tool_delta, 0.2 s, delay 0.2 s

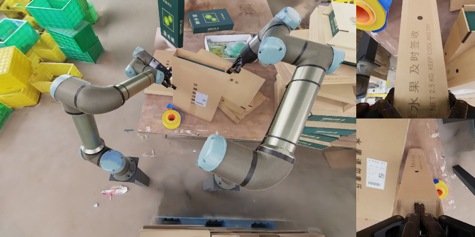R 260 588 578, -34 93 15, -41 0 -91, 1. L 1 819 694, 79 50 -35, 41 0 91, 74. Camera 1363, 0 88 47, 100 0 0

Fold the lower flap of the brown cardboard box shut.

R475500512500500500499 L500500500500500500460
